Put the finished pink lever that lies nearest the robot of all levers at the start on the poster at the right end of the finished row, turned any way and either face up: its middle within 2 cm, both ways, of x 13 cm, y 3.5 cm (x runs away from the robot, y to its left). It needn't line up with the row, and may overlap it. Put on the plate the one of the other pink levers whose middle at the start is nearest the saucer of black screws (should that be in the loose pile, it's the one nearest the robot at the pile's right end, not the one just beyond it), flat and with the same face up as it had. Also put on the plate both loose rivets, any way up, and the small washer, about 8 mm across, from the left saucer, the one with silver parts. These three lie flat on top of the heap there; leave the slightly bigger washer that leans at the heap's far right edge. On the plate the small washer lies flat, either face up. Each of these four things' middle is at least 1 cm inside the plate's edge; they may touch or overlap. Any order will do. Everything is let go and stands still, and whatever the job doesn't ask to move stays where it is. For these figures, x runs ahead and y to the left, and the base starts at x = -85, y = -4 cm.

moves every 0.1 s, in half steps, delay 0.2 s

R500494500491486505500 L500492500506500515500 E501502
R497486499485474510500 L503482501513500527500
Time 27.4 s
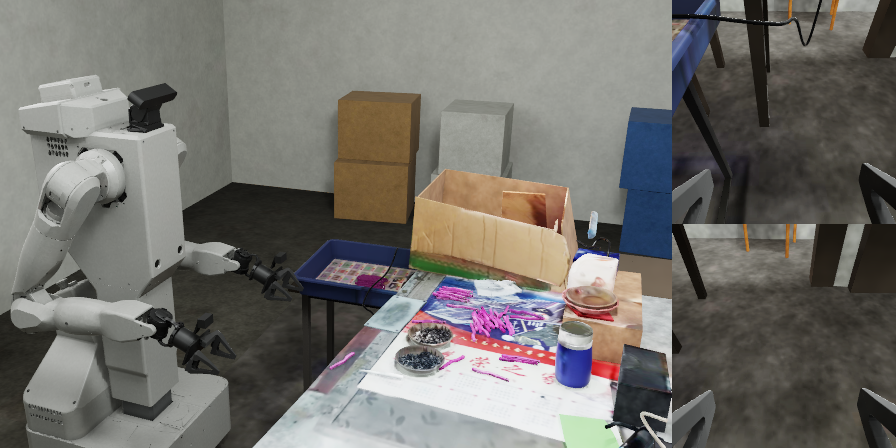C520 R430750661587537467466498406089e283740721 L470753774586537465463497407089e321738828 E500533

R493470492480470514493 L509454501513500527500
R492454486477470513493 L515432499512500525500
R495442491476468511494 L506430504515500528500
R496458491483482506500 L515440499507498512500
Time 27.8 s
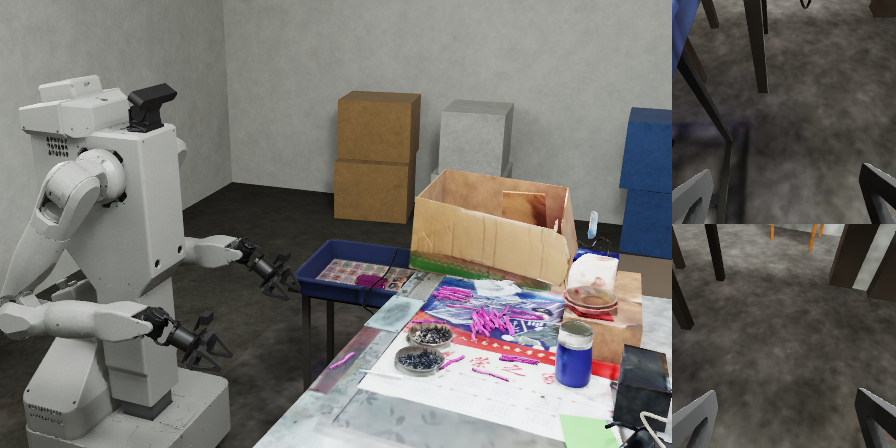C520 R429747663589542482486487402082e279738706 L468750774573561469463497407089e328741829 E500533

R494454490484480508500 L505438502514502525500e744440786
R492442497483474511500 L499420509521502539500e799414788
R490426495479468512500 L495396510518512542500e800378775
R495440487483480506500e489430421 L492402514522510541500e765366733
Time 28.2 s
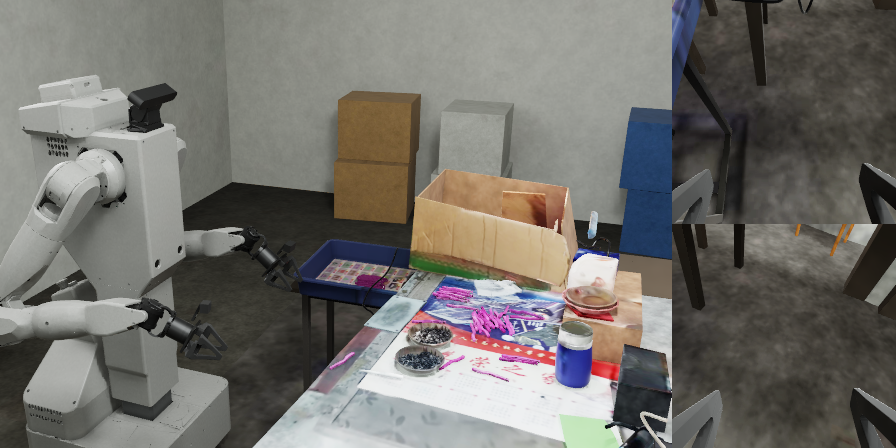C520 R428740663588546491502479402080e276734691 L470744773572562469465494407089e339741838 E500533

R498468490491492504500e491428471 L488422520526508541500e724358695
R499484498 L484448521529506538500e686364656
R498490501 L485472523533504537500e648376619
R492458497493488505494 L487460527525510533500e639366616
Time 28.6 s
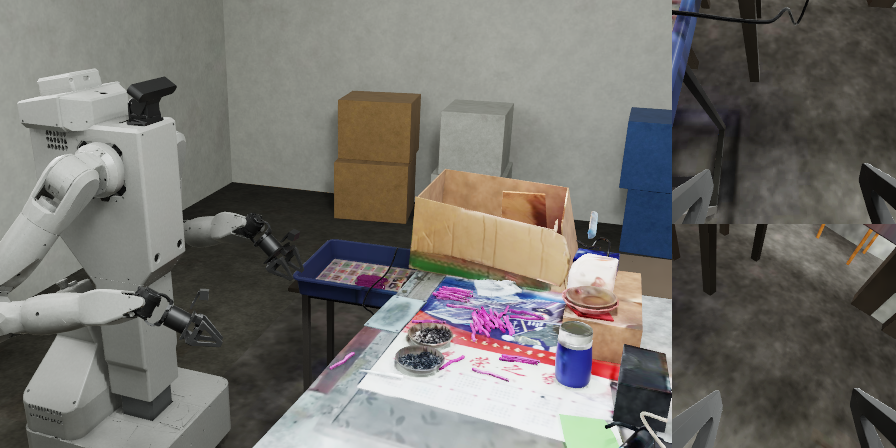C520 R427733661587550498515470406080e274724676 L471733771567567467464491407089e355733854 E500533

R493458494493488503494 L493468526521508526500e599384580
R499466492494494500500 L503478525520502518500e559404544
R500482489 L510482515514498508500e523428509
R498490501 L510480503508494505500
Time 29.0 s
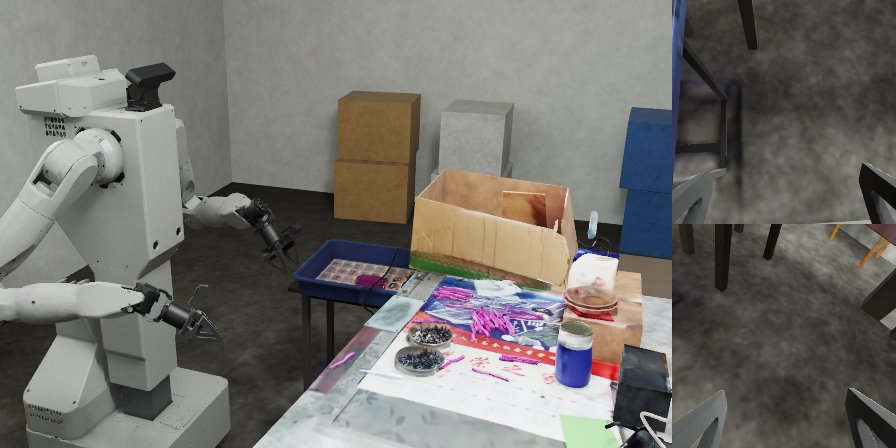C520 R427729661586551501521467408074e273711674 L467729774553581474461496408089e370716866 E500533

R493458498491488504500 L502450499499504509500
R494458496491490504500 L503450501499504509500
R498466494494496500500 L517458511507498502500
R502482493 L515472507508494499500
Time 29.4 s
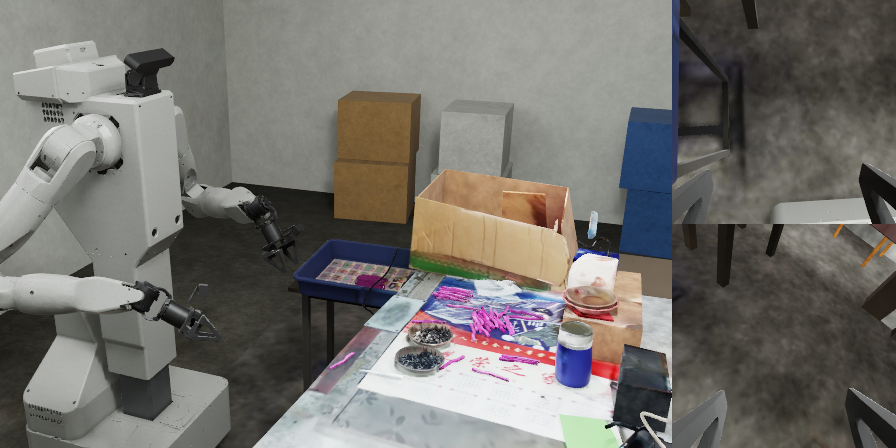C520 R425727662584554505527466410074e272701674 L466726773546585474460494408089e373705867 E500533

R501488502 L502482495507494506500
R495460498493488505500 L497454499500504511500
R495458493493488503500 L501454504501502508500
R501466491494494500500 L515460511507498502500
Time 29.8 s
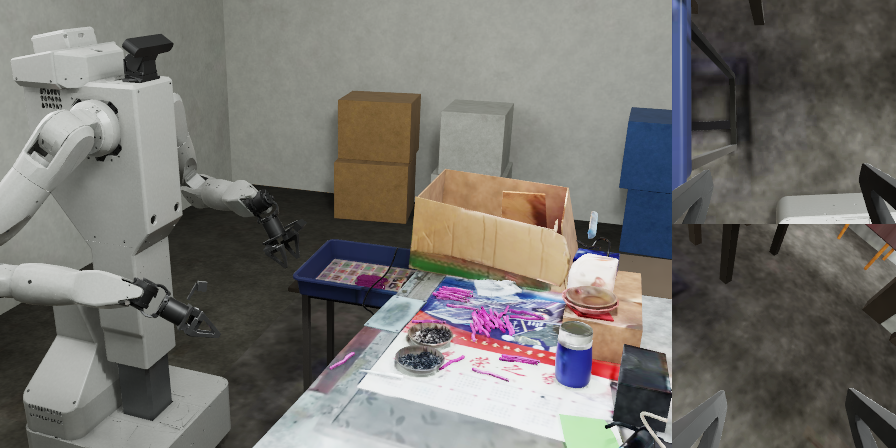C520 R424727663583556506530466411074e272690672 L465725773542588477462494408089e374695867 E500533

R503480490 L514474503507494502500
R501486504 L502482495507494506500
R496460500493488503500 L500454500501502508500
R499458492491488504500 L503452501501502508500
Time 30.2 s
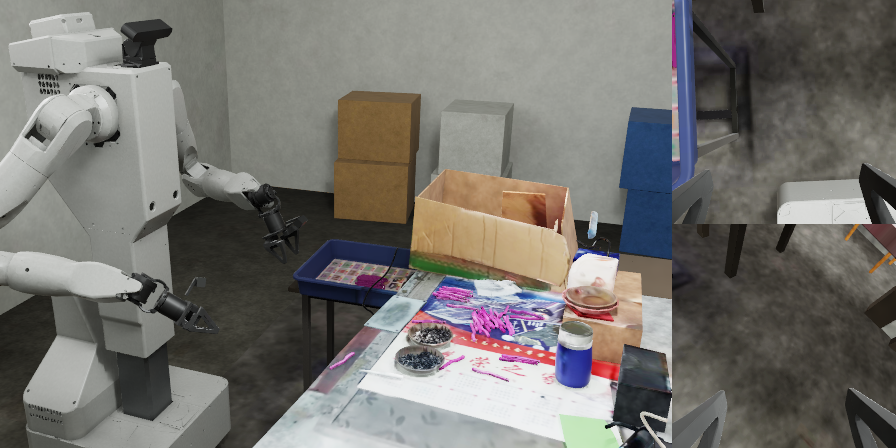C520 R424724662582557508534464413074e272679668 L466721774540590482463498407089e375685867 E500533

R503464492494494500500 L514460510505498502500
R506476489 L517472506511494502500
R496468501493488503494 L494464500502502512500
R494470502493488505494 L496462500500502511500
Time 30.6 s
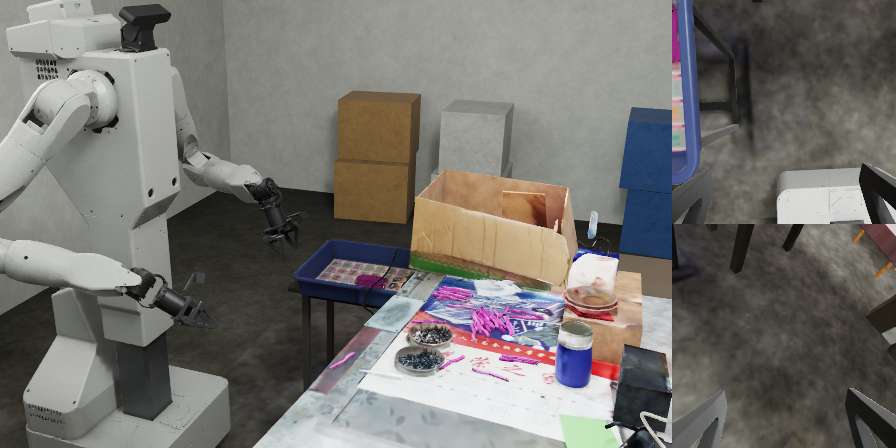C520 R424720660580559509539461417074e273668666 L465718775536592483462497407089e376675867 E500533

R501472491496494500500 L517462511507498502500
R508476486 L521474509508494499500
R505482496 L505480496508494503500
R497468503493488505500 L493462498500502511500
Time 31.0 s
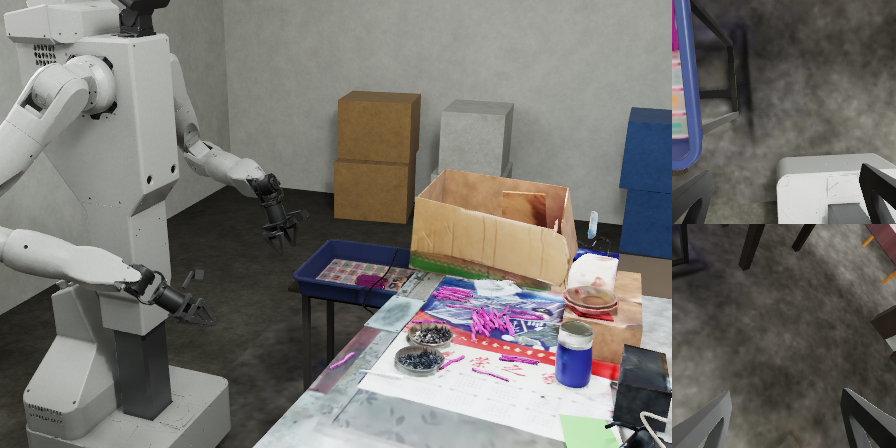C520 R422719660578561513545459420068e275658664 L464715775530594485462497407089e378665867 E500533

R499466498493488503500 L496462501502502510500
R505466492496494500500 L517464511507498502500
R508476486 L525472510511494500500
R497476497491488504500 L493474498503500514500
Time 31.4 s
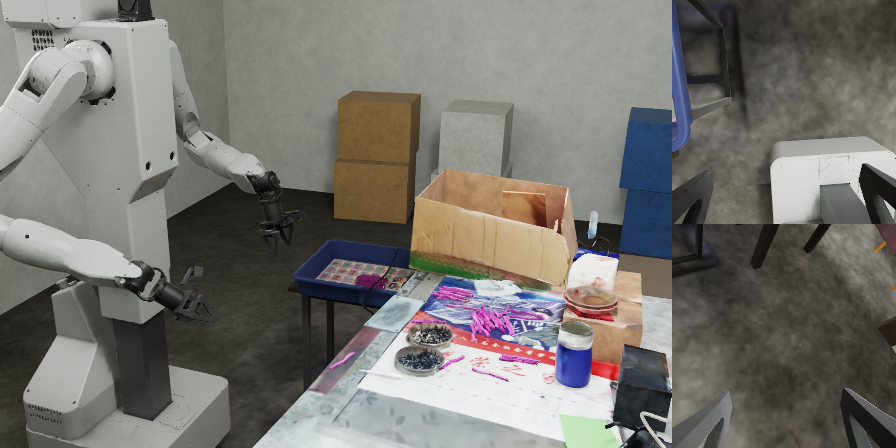C520 R421717660576564516550459424068e277649663 L462712776525596488462498407089e379656865 E500533

R497478503493488503500 L493474498502500512500
R503478497 L514472510510496505500e577396528
R499472487491488504500 L511468528518494513500e781256592
R500474496491488504500 L509470514513496512500e776278579
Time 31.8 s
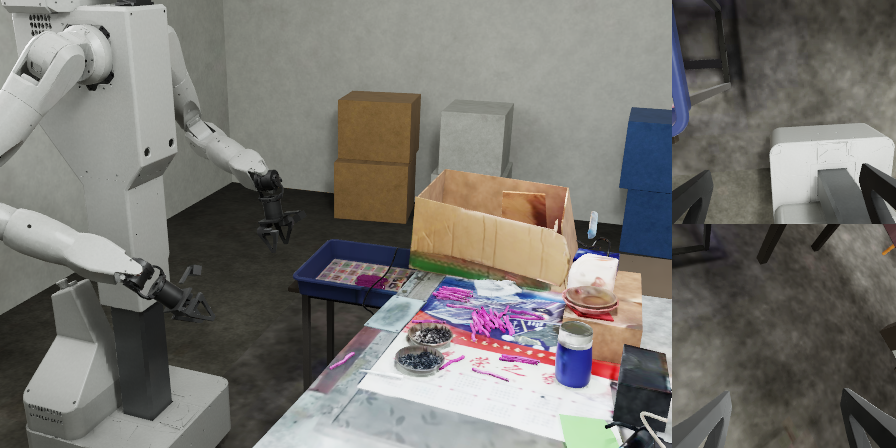C520 R420717662573566518556458428068e279641662 L458712774516598489462496408089e382647864 E500533

R496474500489480506494 L510476537519492521500e792272560
R490476491484472508494 L493490554526490535500e802262539
R488476490480466510494 L468500574528488534500e768272541
R491472486480468510500 L458502593528486530500e735280545
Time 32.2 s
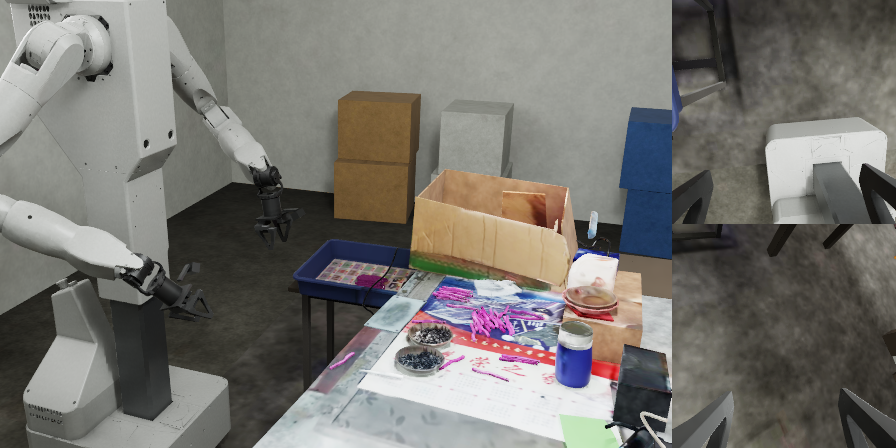C520 R417715661567571522566457438064e281634657 L456708767513598487458494409089e398635867 E500533

R491474488480468510495 L452500610529484525500e706290552
R488478492480466510500 L443500625530482523500e678300556
R488480492480468510500 L433500633529480519500e649314559
R490478491480468510500 L423498636527480515500e622330561
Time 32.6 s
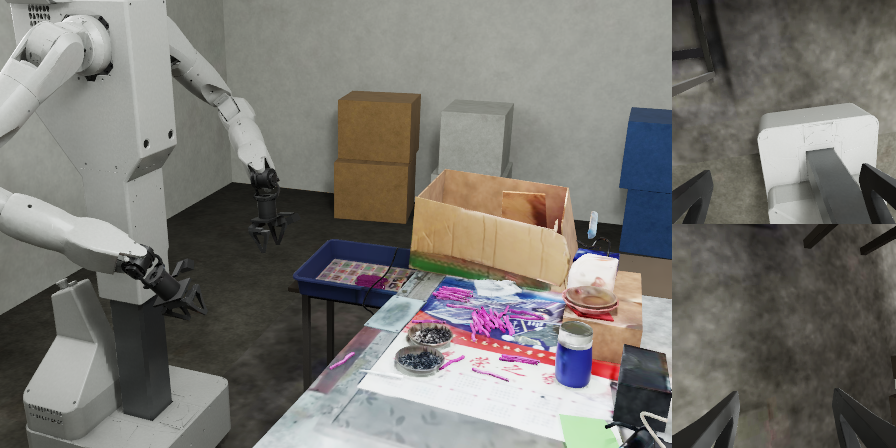C520 R412712659552581527584458465056e284626645 L450708763506599488456492411089e413626869 E500533

R500480494489480504494 L437496627524480512500e602348553
R500482494489480504494 L435494621521482511500e576370553
R492488497484472508500 L433492611517482506500e555388550
R489488500483468511500 L433488594514486503500e537408546
